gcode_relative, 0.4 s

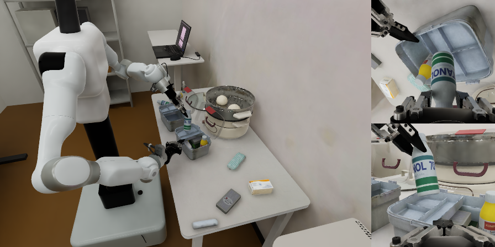R 426 -117 98, 66 72 -20, 74 -67 0, 0. L 462 -22 192, 51 -46 -73, 24 89 -39, 37. Camera 268 -931 822, 16 79 -59, 98 -20 0

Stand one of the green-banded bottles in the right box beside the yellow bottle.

T2 G91 G1 X16.0 Y-82.4 Z-4.5 A14.8 B-6.5 C-12.0 S25.7
